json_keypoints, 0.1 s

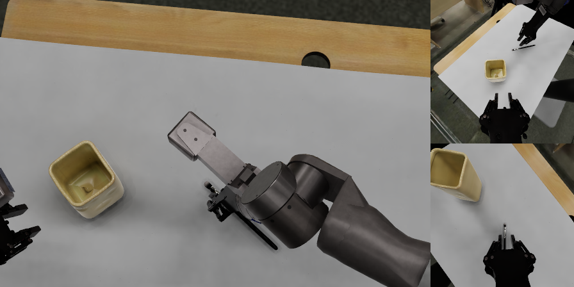R 376 -12 64, 23 30 -93, 80 -60 1, 25. L 286 255 144, 40 -47 -79, -76 -65 0, 28. Camera 149 -23 1087, 28 3 -96, 11 -99 0
{"right": {"points": [348.7, -47.3, 175.7, 358.1, 1.9, 64.3, 394.6, -25.2, 64.7]}, "left": {"points": [238.2, 311.6, 238.3, 267.4, 239.7, 143.6, 304.4, 270.9, 143.7]}}

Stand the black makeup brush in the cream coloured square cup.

{"right": {"points": [348.8, -47.8, 175.5, 358.3, 1.5, 64.2, 394.6, -25.6, 64.5]}, "left": {"points": [236.1, 312.3, 236.1, 263.9, 240.2, 141.1, 301.9, 272.1, 140.9]}}
